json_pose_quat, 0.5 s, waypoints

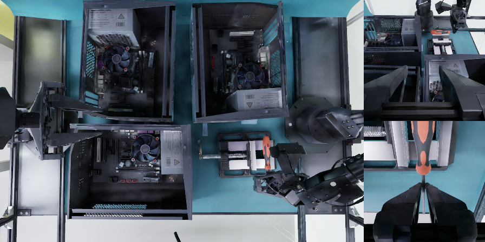R -168 -278 105, -1 1 -100, 4 -100 -1, 4. L 2 187 352, 0 -95 -30, -100 0 1, 41. Camera -19 14 830, 5 -2 -100, -1 -100 2
{"right": {"position": [-0.168, -0.278, 0.105], "rotation": [0.003, -1.000, -0.018, 0.004], "gripper": 0.004}, "left": {"position": [0.002, 0.187, 0.352], "rotation": [0.421, 0.571, -0.567, 0.417], "gripper": 0.041}}

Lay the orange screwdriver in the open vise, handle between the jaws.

{"right": {"position": [-0.169, -0.277, 0.073], "rotation": [0.005, -1.000, -0.018, 0.005], "gripper": 0.000}, "left": {"gripper": 0.042}}
